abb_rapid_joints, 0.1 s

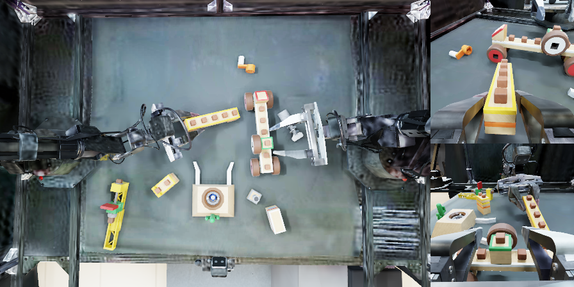R joints -31 5 75 -40 -78 8, 35 -147 116, -15 98 -11, 99 15 -4, 50. L joints 3 10 58 -24 -47 10, 83 61 66, 32 -86 -39, -94 -35 0, 31. Camera -1 1 700, 4 2 -100, 1 -100 -2
T_ROB_R: MoveAbsJ [-30.9,5.0,75.3,-39.9,-77.5,8.3], vmax, fine, tool0;
T_ROB_R: g_MoveTo 50.2;
T_ROB_L: MoveAbsJ [3.1,9.7,58.2,-23.8,-47.0,9.6], vmax, fine, tool0;
T_ROB_L: g_MoveTo 30.6;

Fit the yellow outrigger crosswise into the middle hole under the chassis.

T_ROB_R: MoveAbsJ [-32.8,-10.3,76.1,-46.7,-65.1,20.9], vmax, fine, tool0;
T_ROB_R: g_MoveTo 51.1;
T_ROB_L: g_MoveTo 0.0;
